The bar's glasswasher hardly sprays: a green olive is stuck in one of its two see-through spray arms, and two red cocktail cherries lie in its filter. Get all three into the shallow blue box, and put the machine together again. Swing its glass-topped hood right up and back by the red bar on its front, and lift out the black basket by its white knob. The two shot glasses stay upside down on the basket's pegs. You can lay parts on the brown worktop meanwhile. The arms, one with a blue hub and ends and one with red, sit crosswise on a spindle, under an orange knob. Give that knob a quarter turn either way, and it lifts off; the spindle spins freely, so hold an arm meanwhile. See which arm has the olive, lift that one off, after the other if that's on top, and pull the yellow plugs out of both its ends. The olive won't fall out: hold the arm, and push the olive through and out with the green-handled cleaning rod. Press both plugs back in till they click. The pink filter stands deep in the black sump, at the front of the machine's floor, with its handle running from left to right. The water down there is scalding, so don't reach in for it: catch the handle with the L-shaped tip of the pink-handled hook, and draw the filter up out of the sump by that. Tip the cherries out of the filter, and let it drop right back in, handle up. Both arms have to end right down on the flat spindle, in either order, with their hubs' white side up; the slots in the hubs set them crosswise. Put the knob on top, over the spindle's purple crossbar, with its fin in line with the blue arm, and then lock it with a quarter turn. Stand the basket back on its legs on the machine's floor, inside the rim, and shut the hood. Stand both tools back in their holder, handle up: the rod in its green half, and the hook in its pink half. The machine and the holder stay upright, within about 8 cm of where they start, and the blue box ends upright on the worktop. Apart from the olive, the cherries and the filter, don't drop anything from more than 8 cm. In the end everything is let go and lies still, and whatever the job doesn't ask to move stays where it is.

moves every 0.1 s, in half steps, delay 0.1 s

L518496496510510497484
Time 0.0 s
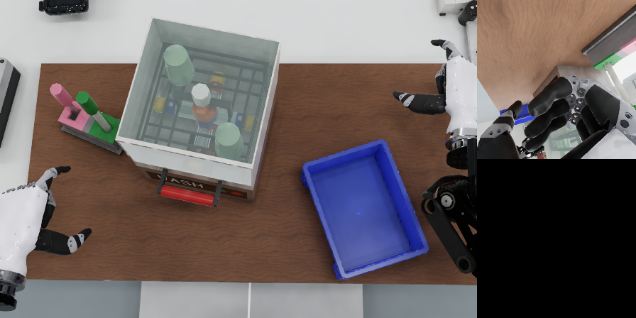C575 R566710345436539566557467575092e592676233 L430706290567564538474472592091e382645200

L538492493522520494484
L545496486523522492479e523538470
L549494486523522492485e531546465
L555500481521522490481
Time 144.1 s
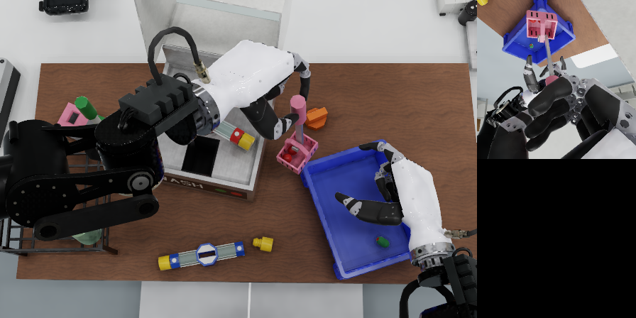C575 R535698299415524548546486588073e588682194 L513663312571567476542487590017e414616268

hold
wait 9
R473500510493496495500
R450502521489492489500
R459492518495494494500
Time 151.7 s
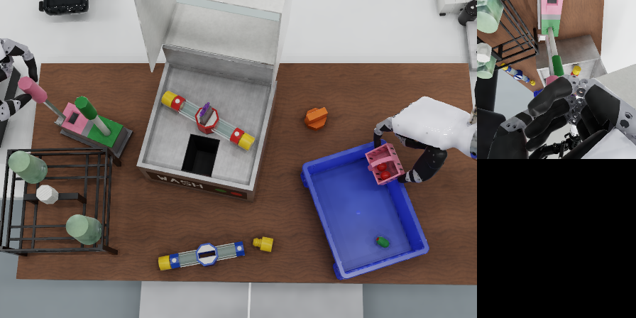C575 R552708305443573462448504585054e608655236 L423671323567574491530484594017e382613235

L495544533
L499540530
L501526516
Re502490504 L503526508
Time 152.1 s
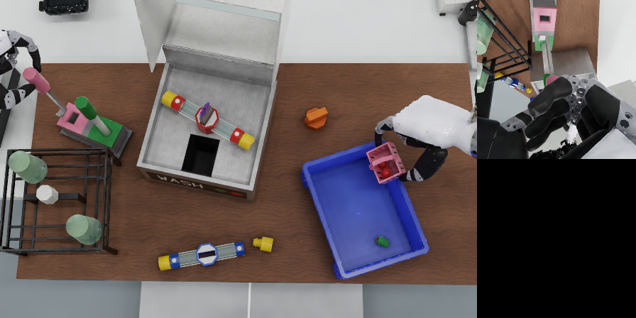C575 R552708306444573462448505585054e608655236 L421678329566574490530486594017e385617242

Re502488504 L501528506
R504498502 L502528504
L502524502
L502520502
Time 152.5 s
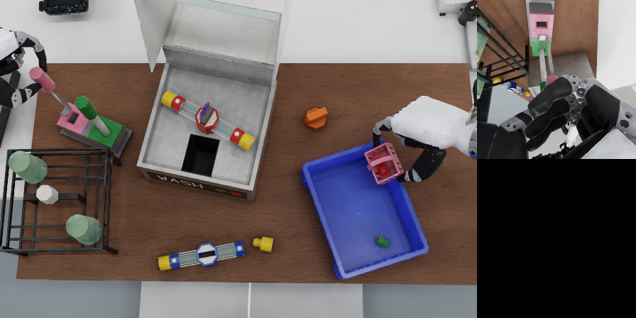C575 R551708306443573461448504585054e608654236 L421682331566574490530486594017e386620245

L500516500
L500514498
L500516498
L500516498e498518498
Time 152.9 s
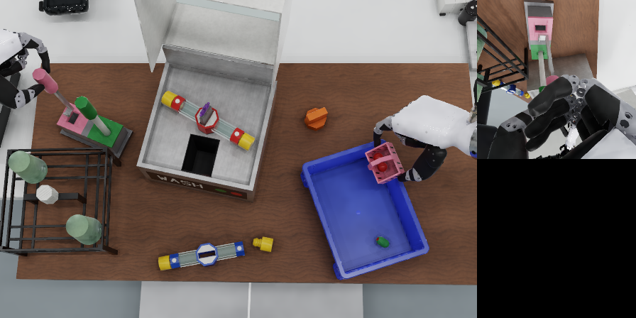C575 R551708306443573461448504585054e609653236 L421685332566574490530486594017e387621246

L500516496e498518496
L495520492
L498510496
L500504498
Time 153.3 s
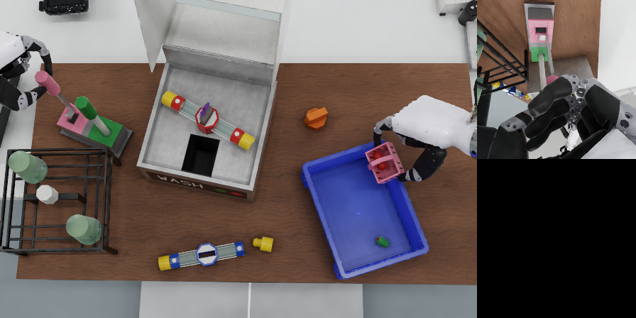C575 R551708306443573462448504585054e609653236 L421686332566574490530486594017e387624246

L500504498
L500504498
L500504496
L500504496
L500502498
L498502498
L498502498
L498502498
L498502498
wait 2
R500500502509494487490 L498506498500496500490
R500498504516488477490 L498510498500494500490
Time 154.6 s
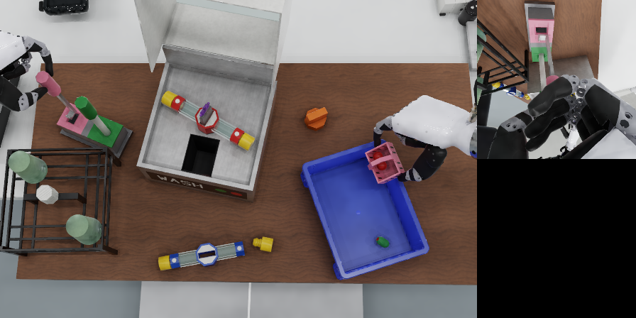C575 R552708306445575462447504585054e609653236 L421687332566574490529486595017e387624245

R496496502513492485490 L500506498
R498498500513494485490 L500506500500498500490
R502500502516490478490 L498508500502496500490
R498498500513492483490 L500506500
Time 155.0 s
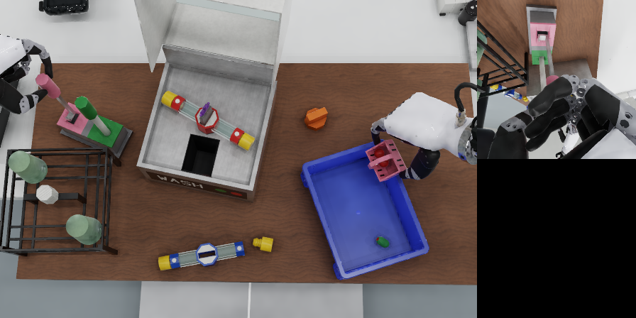C575 R551708306459585468442503582054e609652237 L421689332566575492527486595017e386624245

R498498502513492483490 L500508498
R500500500514490479490 L500508500
R498498500513492483490 L502508500
R498498500513492483490 L504508500
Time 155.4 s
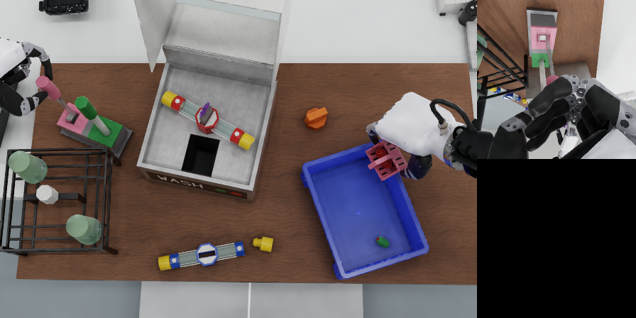C575 R551707307473593475438503578054e609651237 L420690331566575493526486596017e386625245

R500500500514492479490 L504510500
R498498500512492481490e501484510 L502510500
R496498500513492483490e501480512 L500512500
R500496502516490480490 L502512500
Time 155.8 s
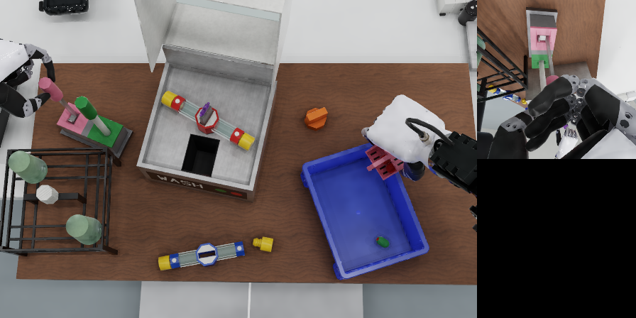C575 R551707307487598483434504575054e609650238 L421691331566574493526486595017e387626245

R498498500514490481490 L502512500
R498500500512492481490 L500512500
R494500501512492481490 L500514500
R492500499513492483490e496476518 L502514500
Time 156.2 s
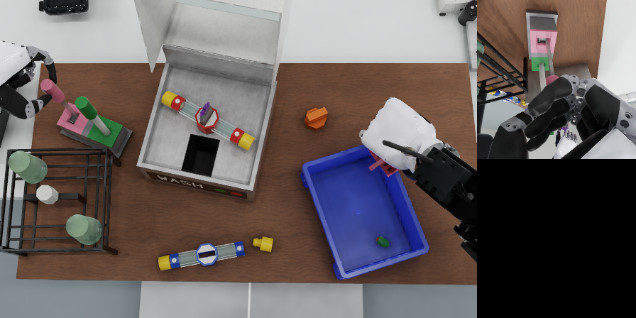C575 R551707308502600493430507571054e609648240 L421693331567574493526486595017e387627245

R492500499515490483490e496470520 L502512500
R500496504516490478490 L502512500
R498498502514492481490 L502512500
R494500499513490483490 L500512500
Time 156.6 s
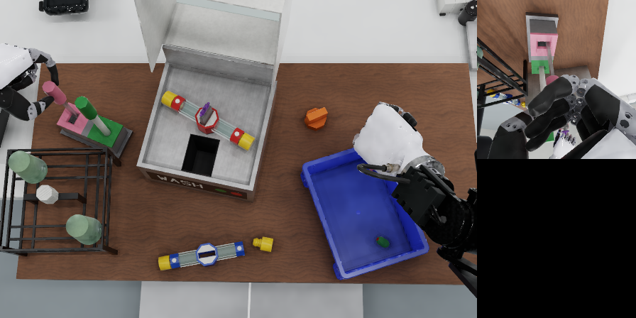C575 R551707308516599505427509568054e608644243 L421695331566574493526486596017e387628246

R494500499512490481490e488484523 L502512500
R494500499512492481490e486480527 L502512500e500516496
R494498501514490481490 L502514500e500516496
R492498501516490480490 L500518498
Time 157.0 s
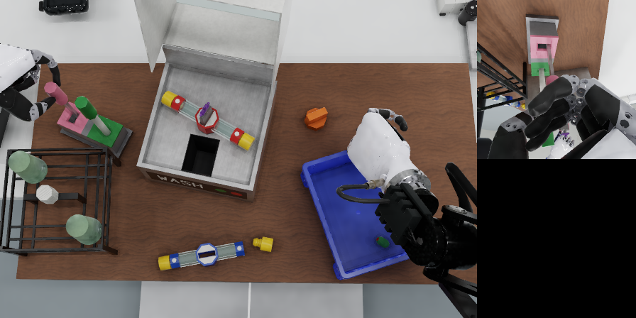C575 R551707308529594515425513564054e605643247 L421697332566575493526486595017e388630246

R492500499512490481490 L502514498
R492504497512490481490e480490526 L502512498
R494502501514490481490e476488528 L502512498
R494498501511492485490 L502512500
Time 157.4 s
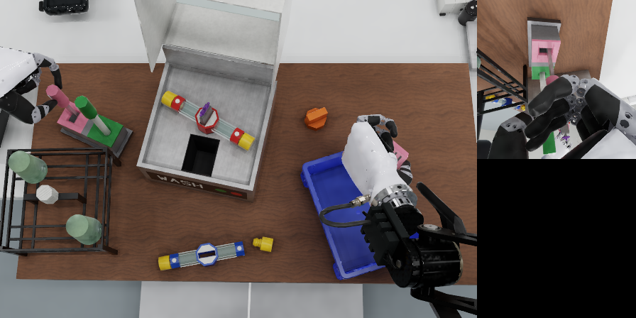C575 R550707308541587527423517561054e602643251 L421699331566574493526486596017e388631246

R494498501509494489490 L502510500
R496500498509494489490 L502510498
R496504496503496494490e487490515 L502506498
R496504498e489486513 L502504498
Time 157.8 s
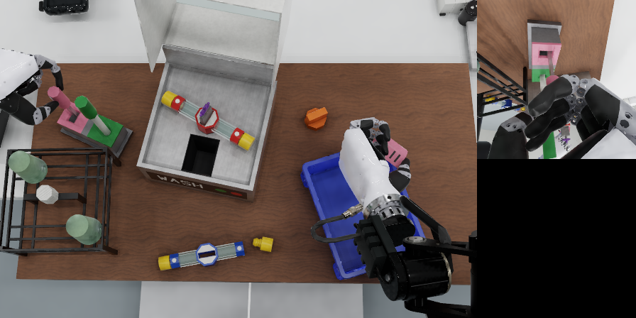C575 R550707308547581534422520559054e600643253 L421701331566574493526486596017e388632247

R496496504
hold
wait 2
R500496500491506513490 L500502500498500500532
R500494500482512524490 L500502500498500500532
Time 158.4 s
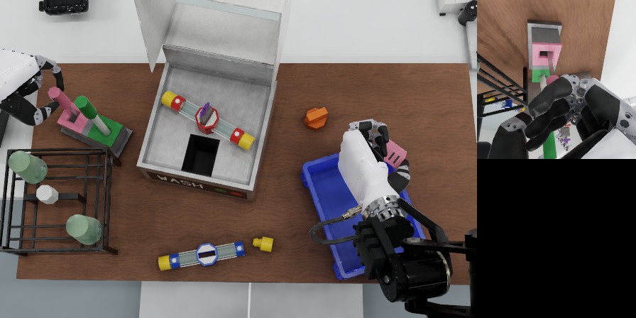C575 R549707308545583533422520559054e600641254 L421701331566574493526486596019e388632247

R507488505482514528490 L500500500500500500520
R506492503480512528490e521464484 L500496504502500500505
R510494505480514526490e519466484 L494474503
R511494507482514526490 L490454503
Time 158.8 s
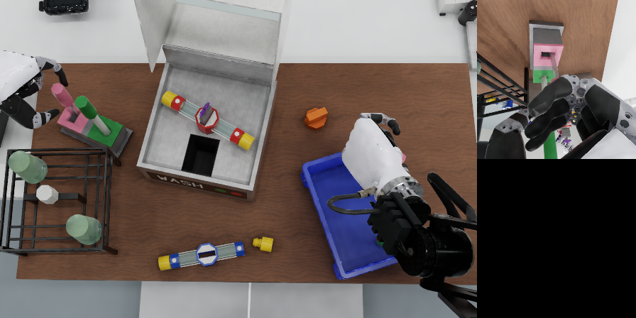C575 R549706307530594516424514563054e604636251 L421701331566574492526487596039e388632246

R504496504482514528490 L489434507
R502496502483514530490 L494428505502498502500
R492492501487514531490 L514430495503502508507
R488492499489516529490 L529434487503504510507
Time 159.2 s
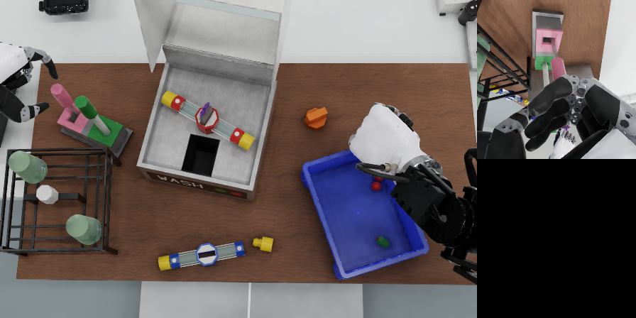C575 R549705307509600501428506569054e607633247 L421691330565575491527488596040e386626244

R482492496489516529490 L546448480503506514508
R480492498491514529490 L554460475504508518507
R486494499494510519490 L544470480503506512505
R484496497494510519490 L545478482503506512507
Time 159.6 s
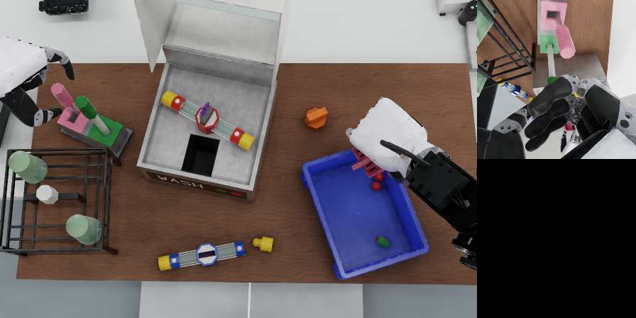C575 R544704306488599493435497576054e609634245 L430683325557581489532491594046e384619240

R476492496492514527490 L554482477501508516507
R484496497494510519490 L547484484503506510505e500500500
R480494498494510519490 L545486488503506512500e503506506
R467492495491514529490 L552506479499506516500
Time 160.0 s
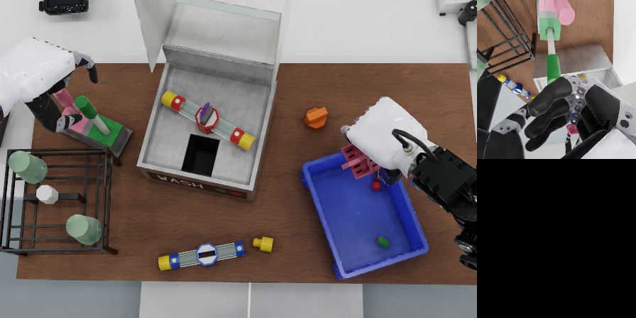C575 R540702306472596490442492581054e609635244 L439680322548587488536493593050e384617240

R459490494489516533490 L567500480501510514505
R457492494489516531490 L563496486501510512505
R453490494489516531490 L548496494501506510500
R449490492489516533490 L534494495503504506500
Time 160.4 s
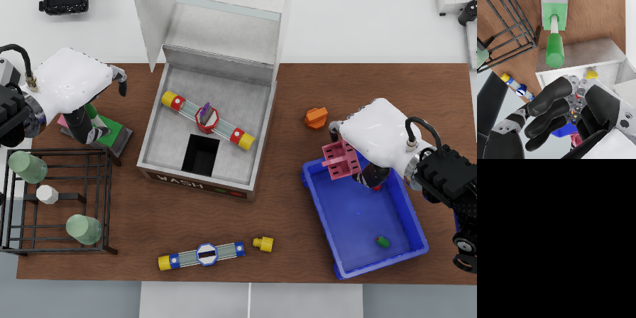C575 R532700305450586487454486588054e609638243 L449682318538591485540498591052e386618244

R443490493491514533490 L518494498
R441490491489514533490 L508494501
R435488492489516533490 L502494504
R431486494489516531490 L502494502
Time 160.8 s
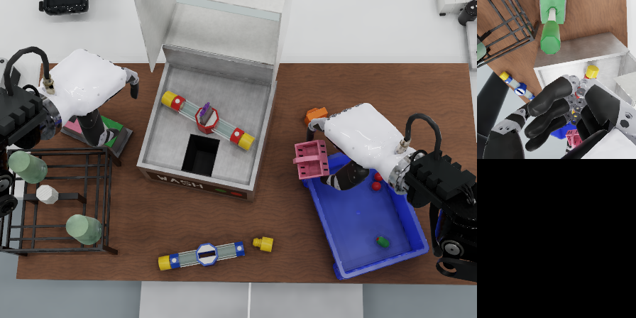C575 R520697304429570489469484594054e607644245 L452682317536592485542499591052e387618246

R427486494491514531490 L502496502
R425486497491514529490 L502496502
R447492495492508521490 L502496504
R448488501496508518490 L502496502
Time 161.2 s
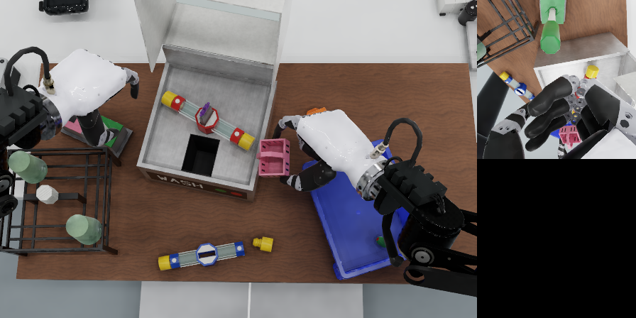C575 R507694303416553493483486597054e601652248 L452682317536592485542499591052e387618246

R438486507494514523490 L500494502
R438488503494510521490 L500494502
R442490507494508519490 L500496504
R443490511494510519490 L500496504
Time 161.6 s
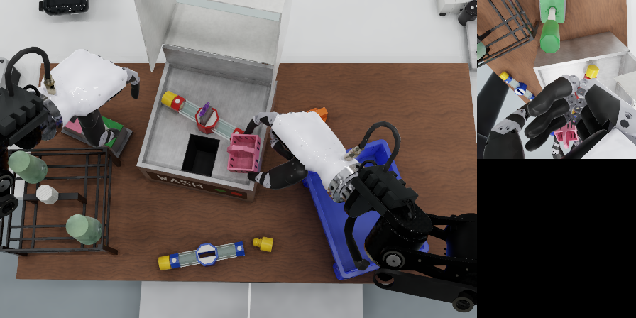C575 R496692305409541498493487599054e594658251 L453682317536592485542499591052e388618246

R447490509496508518490 L500494502
R464494505497506512490e474502518 L500494502
R470498507499504508490e478492520 L500496502
R473500508500502504490 L500496502
